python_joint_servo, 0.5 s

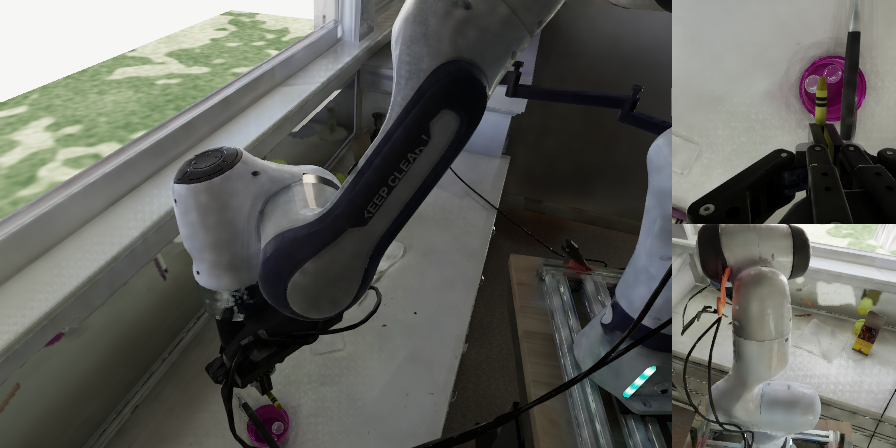R joints 3 23 15 -119 -3 138 59, 543 192 82, -7 5 -100, 63 78 0, 6. Camera 378 511 645, 15 -77 -63, -98 -19 0
arm.servo_j([0.053, 0.394, 0.268, -2.072, -0.052, 2.410, 1.031])
arm.gripper.move(0.006)

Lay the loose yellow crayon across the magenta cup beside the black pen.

arm.servo_j([0.046, 0.408, 0.273, -2.042, -0.034, 2.380, 0.988])
arm.gripper.move(0.000)
